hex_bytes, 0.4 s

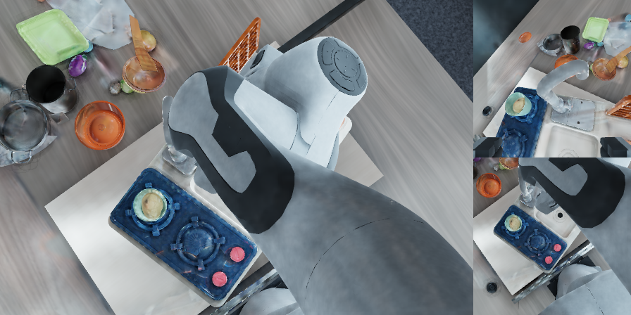R -30 841 183, -50 86 -7, 35 28 89, 77. Camera 1122, 0 98 18, 100 0 0

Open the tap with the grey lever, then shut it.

89075269E5FE549909001
